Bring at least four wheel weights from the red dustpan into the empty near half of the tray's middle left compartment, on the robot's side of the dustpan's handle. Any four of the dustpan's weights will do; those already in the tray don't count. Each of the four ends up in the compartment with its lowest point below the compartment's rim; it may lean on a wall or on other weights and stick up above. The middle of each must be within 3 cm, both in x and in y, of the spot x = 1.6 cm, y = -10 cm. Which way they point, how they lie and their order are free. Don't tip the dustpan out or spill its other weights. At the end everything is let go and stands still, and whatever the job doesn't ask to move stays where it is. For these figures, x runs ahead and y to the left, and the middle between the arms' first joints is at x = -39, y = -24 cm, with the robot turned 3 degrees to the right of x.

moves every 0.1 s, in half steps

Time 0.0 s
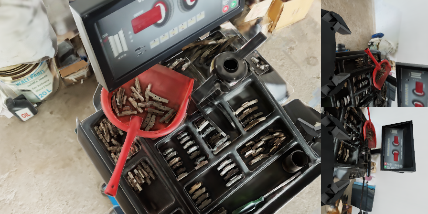C565 R586666332432526569571499571107e677650226 L493670265464560572589499546107e547663165

L507494516494504498490
L514488535488506497490
L522476569482514497462
L509492551480510497467e335480550
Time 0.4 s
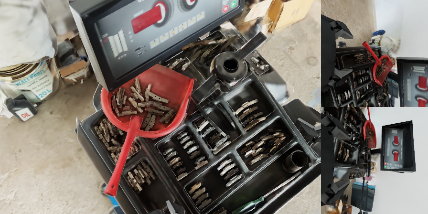C565 R586666332432526569571499571107e677650226 L498670272469564570591499542082e536664173

L516498571467516490477e294458592
L526500600451524487460e253418635
L536506624435532482462e235374678
L532518630423534483466e255344709
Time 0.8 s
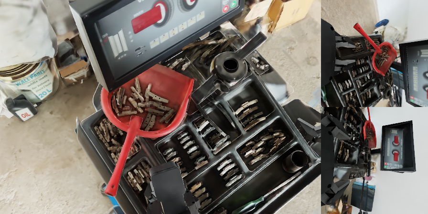C565 R586666332432526569571499571107e677650226 L509671288486575565596495527036e513658187

L516532627415532489484e305328733
L488536597428520500493e372346695
L475530577445512507500e425376650
L469510546473504510500e465424584
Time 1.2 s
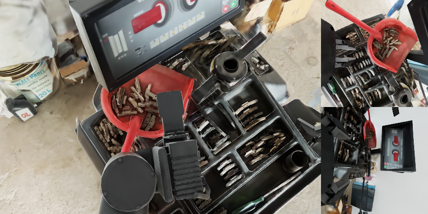C565 R586666332432526569571499571107e677650226 L512678303496594535599498515024e493639214

L485494521494500506500
L498496504
hold
hold
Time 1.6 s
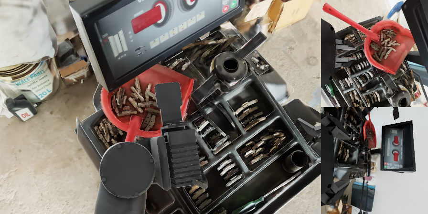C565 R586666332432526569571499571107e677650226 L511677305495594534599500515024e492636218

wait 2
L497492516504492504500
L492484530505486508500
L491484556511474513500e505488524
L485488575515462519500e510488535
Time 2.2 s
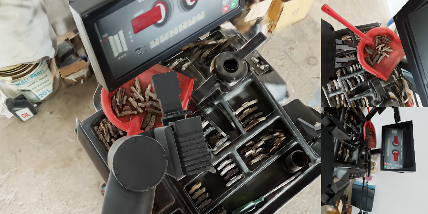C565 R586666332432526569571499571107e677650226 L507675313482591537595506532024e493635221

L487492577517460523504
L489498573517460521500
L492506570515458519505
L494510570515458519500e529480558
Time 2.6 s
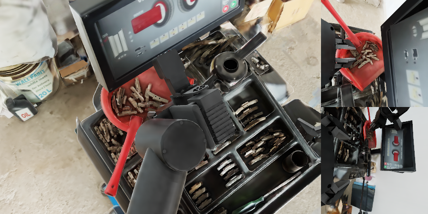C565 R586666332432526569571499571107e677650226 L504675328456582537578514561028e500636231

L491508574515460521500
L483506579515460523500
L492514562509470515500
L501520544505482508500
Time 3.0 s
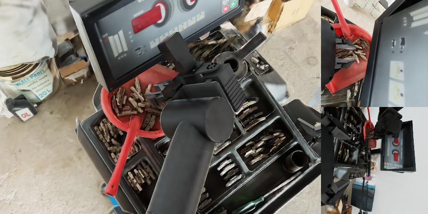C565 R586666332432526569571499571107e677650226 L501677341438572531559517579029e510633242

L499512522504492504500e519486523
L502504506e502488508
L496496502
hold
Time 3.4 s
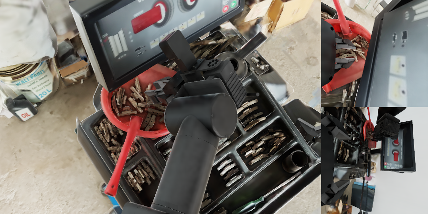C565 R586666332432526569571499571107e677650226 L501678343436571530557517581029e512631245

hold
hold
L498512500504490508500
L496524502507480514500
L506534500504486508500
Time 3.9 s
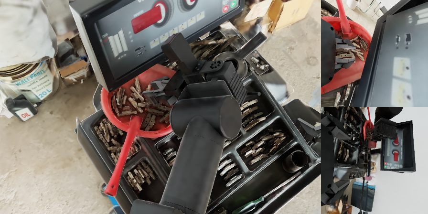C565 R586666332432526569571499571107e677650226 L499680343430566527549517586029e515632246

L508528498
L500514498
L500510498
L502506500500500500486
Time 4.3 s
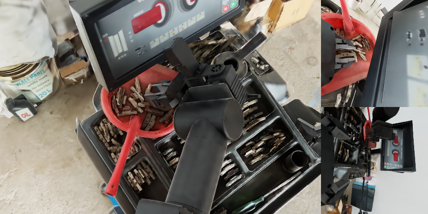C565 R586666332432526569571499571107e677650226 L500683343429566526548517586028e517633247

L502504498498500500486e492488505
L502500500500500500485e490486505
L496498502500500502492
L496500500500500502493
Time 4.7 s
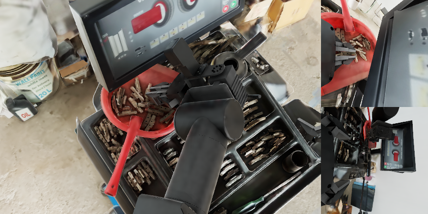C565 R586666332432526569571499571107e677650226 L500683343429566526548517586012e516631247

hold
L502502498500500498489
L502502500500500500490
L500502500500500500491
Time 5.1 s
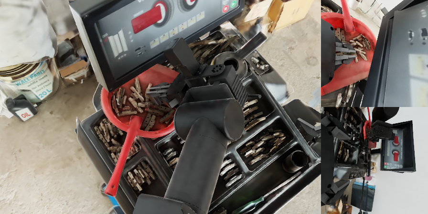C565 R586666332432526569571499571107e677650226 L500683343429566526548517586010e516631247

L498502500500500500491
L500500500500500500491
L500494500
L500486500
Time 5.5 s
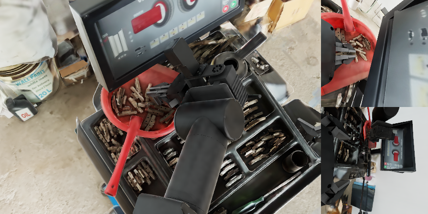C565 R586666332432526569571499571107e677650226 L500683343429566526548517586009e515631247

L500464498500504500491
L500446498500508498492e454466495
L504440474500524496493e408450468
L503436450500538500493
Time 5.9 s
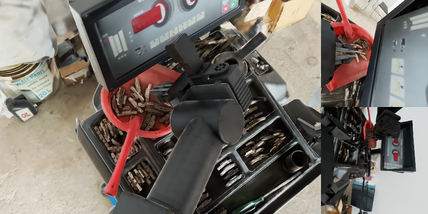C565 R586666332432526569571499571107e677650226 L502675339435569533558517579008e504626243

L504454428500548498493
L511472423498552494493
L511488417498552494493
L511492419498552494493
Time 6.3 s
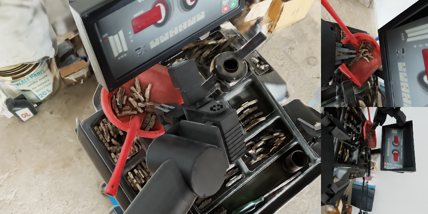C565 R586666332432526569571499571107e677650226 L506671324456572553584514552008e486621224

L511500413496550494493
L510502410498548494493
L507510426498536498493
L501518444498524500493
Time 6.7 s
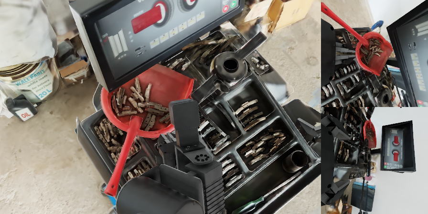C565 R586666332432526569571499571107e677650226 L509673309476574563597511524008e477616206

L504510472500512500493
L499502488
hold
hold
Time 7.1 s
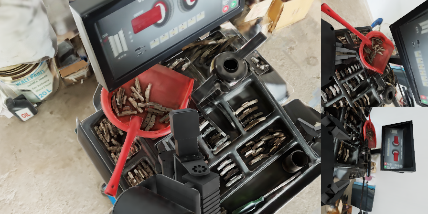C565 R586666332432526569571499571107e677650226 L509674306478575563597511521008e476615202

hold
L495498484500508498493
L488498465500514498493
L475520444498528498493
L476540432498544494493
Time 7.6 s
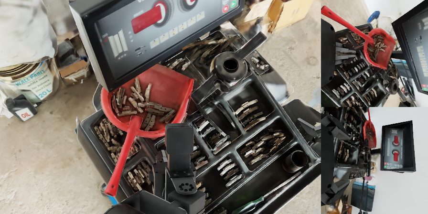C565 R586666332432526569571499571107e677650226 L508676299492575566600507503008e474612193

L472566434494548494493
L477580447494550494493
L482594459494548494493
L484600465494546494493
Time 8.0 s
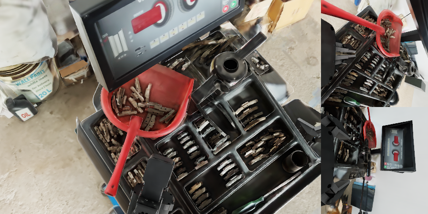C565 R586666332432526569571499571107e677650226 L505692290521576562594503466008e474611183

L489584475494532496493
L493566484494518498493e510532505
L500538494498508498493e508526502
L502522498
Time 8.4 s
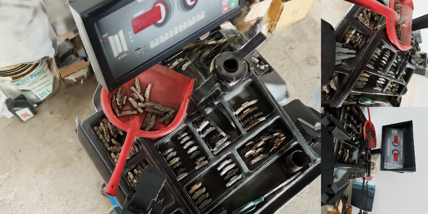C565 R586666332432526569571499571107e677650226 L504703287529577557589500455008e475616183

L502508500500500500514
L500504502500500500512
L500502502500500500509
hold
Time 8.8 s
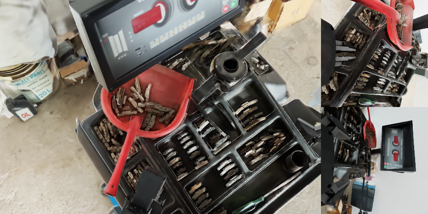C565 R586666332432526569571499571107e677650226 L504703287529577557589500455018e476616184

hold
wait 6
L502486502500498500500
L502472502498494500500
L503442520494482502500
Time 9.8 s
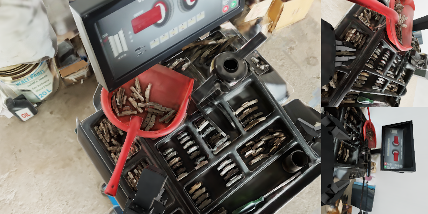C565 R586666332432526569571499571107e677650226 L504701287527578556591498459018e475615185

L502420536490472503500
L512406567488464503500
L515406583486456503500
L520414597486454503506
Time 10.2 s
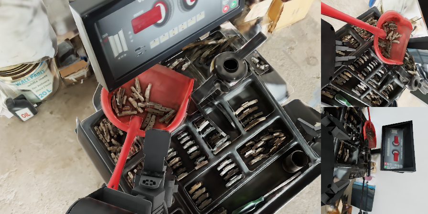C565 R586666332432526569571499571107e677650226 L506686298509586551599497489019e475614198

L520424601486454503506e526520626
L524438604486458503500e538518629
L528448604486460501500
L521470581490474501500
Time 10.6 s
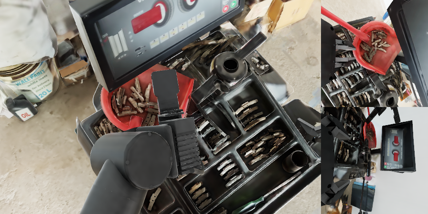C565 R586666332432526569571499571107e677650226 L509675317492591541598500519023e482616220

L514484561496486500500
L506498526498492500500
L503498510
hold
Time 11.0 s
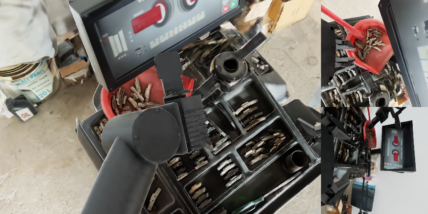C565 R586666332432526569571499571107e677650226 L511674322490591539597500524024e485616227

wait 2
L489500509504480504500
L479500519509460509500
L487506519511452509500
L489510517509450509500
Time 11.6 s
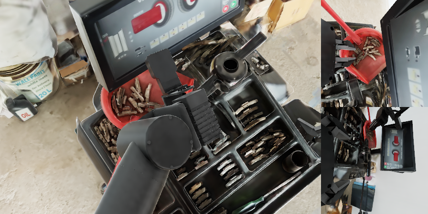C565 R586666332432526569571499571107e677650226 L505674326472587540586504551024e488620228

L493510516509450509495
L493510516511448509495
L493510516511448509494
L493512514509448509500e525484546
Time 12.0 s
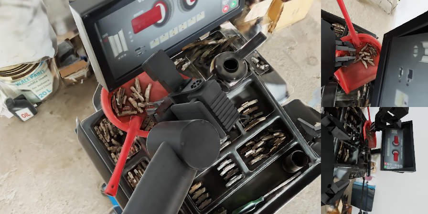C565 R586666332432526569571499571107e677650226 L502676329452582531559504581018e495626233

L491512515509448509500e518430567
L477498521511450517500
L470488528511454519500
L476490527509458517500
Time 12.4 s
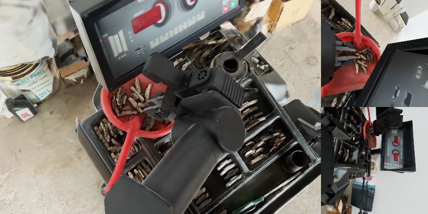C565 R586666332432526569571499571107e677650226 L498678332438577516526501597017e501615246

L487492519505476510500
L495492510504494506500
hold
hold
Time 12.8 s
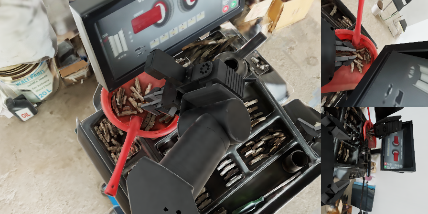C565 R586666332432526569571499571107e677650226 L497677333434574513519500598017e506613250

hold
hold
L500510500
L500520502
L500524500
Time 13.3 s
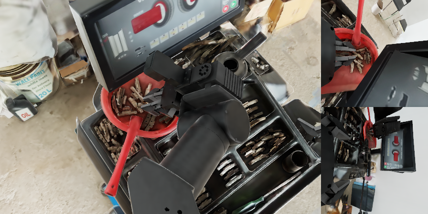C565 R586666332432526569571499571107e677650226 L497679334434574514519499598017e506614251

L502522500
L502518500e507492508
L502514500e505488508
hold
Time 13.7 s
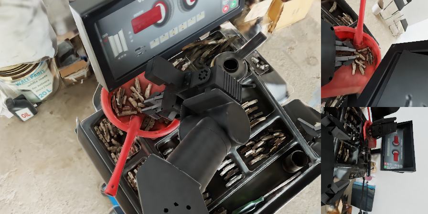C565 R586666332432526569571499571107e677650226 L497683333434574513520500598017e508614252

L498498502
L500500500500500498494
L500500500500500498494
L500500500500500500493e504486506
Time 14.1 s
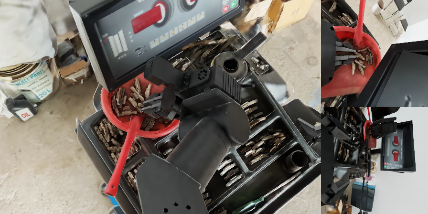C565 R586666332432526569571499571107e677650226 L497683333435575513519500598012e508613252

L502500502500500500495e504484508
L500496504500502502489
L500500500500500500492
L500502498500498500493
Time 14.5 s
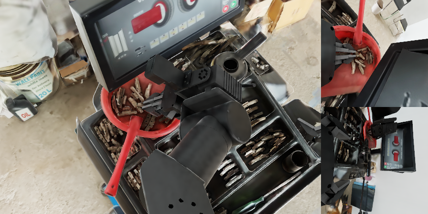C565 R586666332432526569571499571107e677650226 L497682334434574514520500598008e508612252

L500502498500498500493
L500502500498500500493
L498492500
L498482500
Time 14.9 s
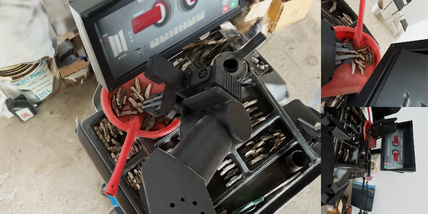C565 R586666332432526569571499571107e677650226 L497682333434574513519500598008e507610252

L500460496500508502493
L502444494500516502493
L507442476498536506493
L513448459495550510493e429426454
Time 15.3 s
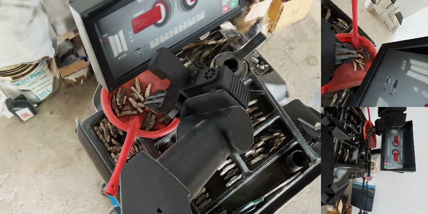C565 R586666332432526569571499571107e677650226 L500673331436573524537502593008e499603248

L515466445491554511493e431426448
L513474445493554512493
L513486445493554512493
L514492441493554512493
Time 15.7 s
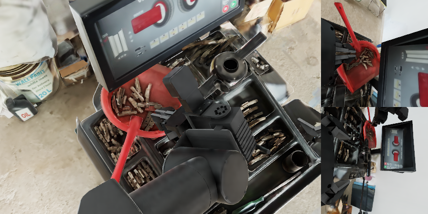C565 R586666332432526569571499571107e677650226 L504668320444569546570510570008e487591237

L516498439493554512493
L516502435491552511493
L514512439491544509493
L513518447496536508493
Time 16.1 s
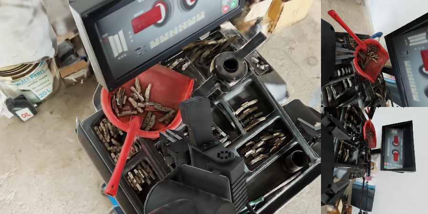C565 R586666332432526569571499571107e677650226 L508670309458568561589518541008e481585226

L506514468496518504493
L499508486
hold
hold
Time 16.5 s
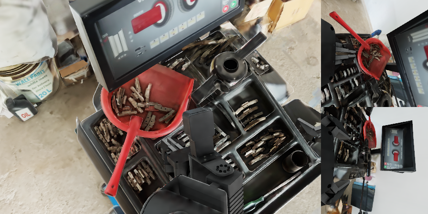C565 R586666332432526569571499571107e677650226 L509671306461568562591520536008e479584223

hold
L493504486500508502493
L488508469500516504493
L479528451496530506493
L477542445494542508493
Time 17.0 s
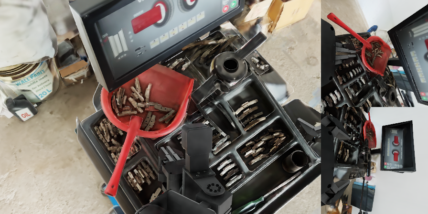C565 R586666332432526569571499571107e677650226 L508674301471567568596523519008e477583217

L473552446491544509493
L477556454491544511493e483510449
L478560465493546512493e486518459
L480566467493544510493
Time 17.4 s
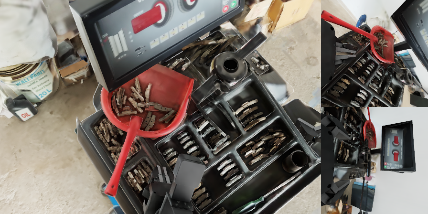C565 R586666332432526569571499571107e677650226 L505685293491569572594530483008e474584208

L480574467491544509493
L484578469491542509493
L487566477496528508493
L493552484496516504493e498532502
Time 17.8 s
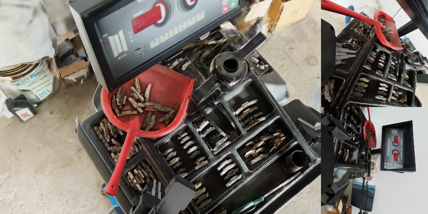C565 R586666332432526569571499571107e677650226 L503698289505571570584534459008e474588208

L498532492498508500493e498526498
L498518498
L500508500500500500514
L502504500500500500512
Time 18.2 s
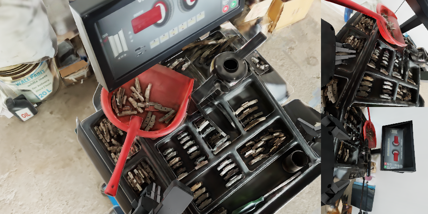C565 R586666332432526569571499571107e677650226 L502701288506572569583534457012e473590208

L502500500500500500510
L500502500
hold
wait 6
L500482504500490498500
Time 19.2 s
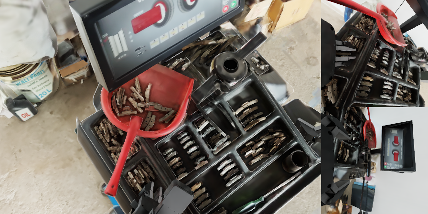C565 R586666332432526569571499571107e677650226 L502701288505572569584534458018e473590208

L502466508502480496500
L504442526504464492500
L504434536503452488500
L509432547505450488500
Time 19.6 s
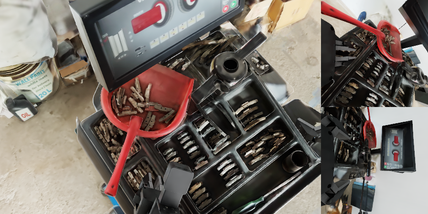C565 R586666332432526569571499571107e677650226 L501691293489571569595529485018e473588208

L509440547505450488500e501512512
L511450545505450488500e505522520
L511456543505448486500
L513462545505448486505
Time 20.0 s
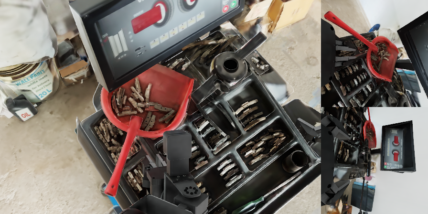C565 R586666332432526569571499571107e677650226 L501681301468571562595521524019e475591213

L511464549505448488505
L511468549505448488505
L513470551505448488500e527538556
L513474553505448488500e532538562
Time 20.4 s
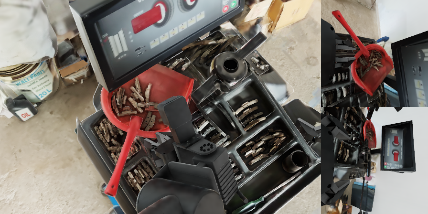C565 R586666332432526569571499571107e677650226 L501674311451573548579513560024e480596225

L513480555505448486500
L512486559505448486500
L512488563505446488500
L512502567505446488500
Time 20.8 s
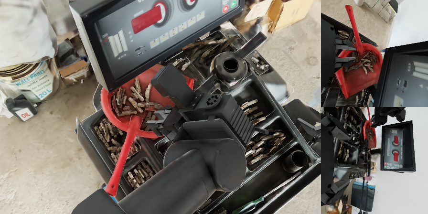C565 R586666332432526569571499571107e677650226 L502671322442576529550505586024e490602239

L514514569505448488500e585520583
L512530561503452488500e588522576
L511536557502458492500
L506534534502472494500
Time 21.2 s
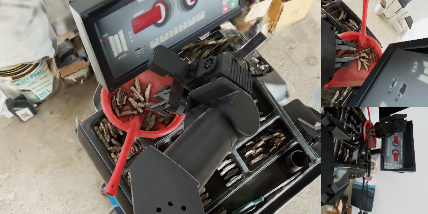C565 R586666332432526569571499571107e677650226 L504676333442580512520500598024e505607252

L507524518502486496500
L504512506500494498500
L502504502e510492507
Le504490504
